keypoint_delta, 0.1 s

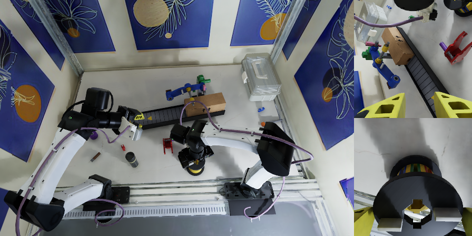R 54 857 320, 2 100 -1, 91 -1 41, 83. L -158 662 401, 70 64 32, -33 69 -64, 25. Camera 941, -3 85 53, 100 3 0

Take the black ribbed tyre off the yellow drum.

R521487527509500504488501497 L500500500502497502499503497
